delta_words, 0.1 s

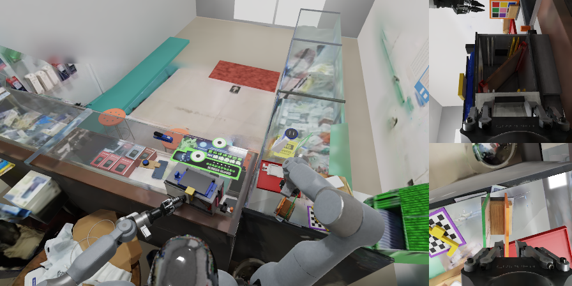R 359 991 563, 14 97 20, -82 0 57, 19. L -153 1051 565, 82 8 57, -7 100 -5, 49. Camera 1154, 0 74 67, 100 -1 0

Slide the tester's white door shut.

R right 0 open 1 L right 20 near 9 close 7
